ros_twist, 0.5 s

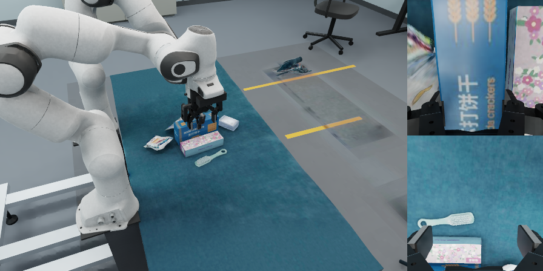R 338 -224 292, 2 0 -100, -100 -10 -2, 80. L 408 30 85, 0 -1 -100, 10 -100 1, 42. Camera 49 -974 934, 28 70 -66, 93 -36 1

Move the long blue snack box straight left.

right_twist: {linear: {x: 0.051, y: 0.124, z: -0.090}, angular: {x: -0.01, y: 0.01, z: 0.95}}
right_gripper: {position: 0.080}
left_twist: {linear: {x: 0.000, y: 0.069, z: 0.210}, angular: {x: 0.00, y: 0.00, z: 0.01}}
left_gripper: {position: 0.001}
